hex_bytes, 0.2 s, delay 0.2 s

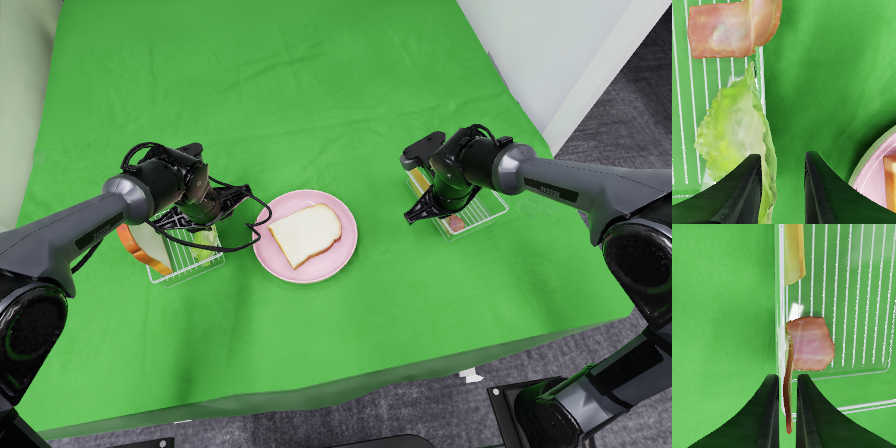R 200 599 376, 16 96 25, 87 -25 42, 9. L -226 606 355, -10 96 25, 90 -2 43, 22. Camera 692, 0 87 50, 100 0 0

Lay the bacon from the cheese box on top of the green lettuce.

7FF7FD7F480C803805FFF8048047FE80B80A800E28
